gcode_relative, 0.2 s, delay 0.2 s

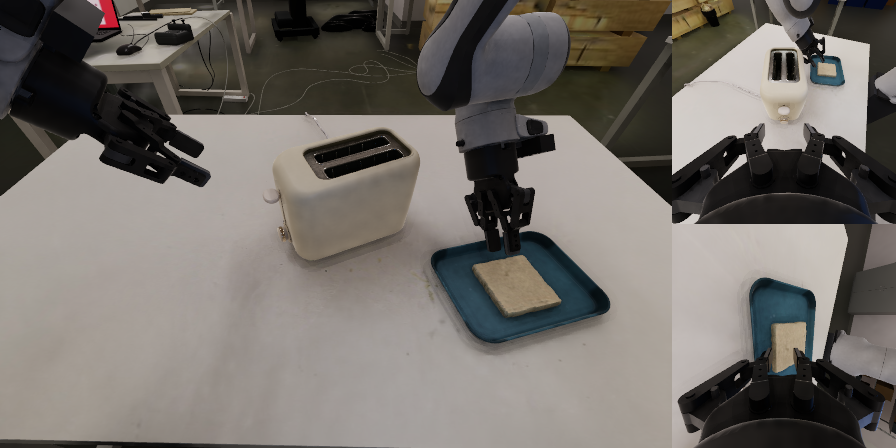R 357 -251 50, -65 -18 -74, -71 -19 68, 34. L 344 198 214, 28 -61 -74, -91 -41 0, 60. Camera 22 14 429, 70 2 -71, 2 -100 -1

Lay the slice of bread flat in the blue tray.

T1 G91 G1 X-0.1 Y0.4 Z0.2 A0.0 B0.0 C0.0 S34.2
